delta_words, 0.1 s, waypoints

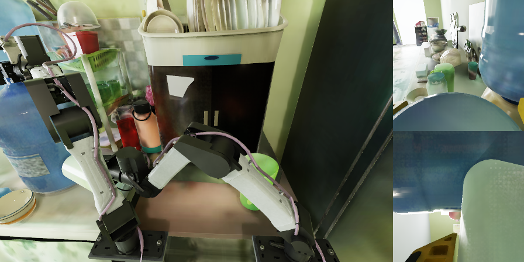R -363 409 475, -91 1 41, 0 100 -1, 9. L -641 112 617, -96 0 28, 28 0 96, 94. Camera 559, -2 52 86, 100 3 0

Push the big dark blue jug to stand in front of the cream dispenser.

R left 3 up 7 away 34 tipaway 1 cw 3 tipleft 1 close 9 L left 25 down 23 away 3 tipnear 2 tipright 2
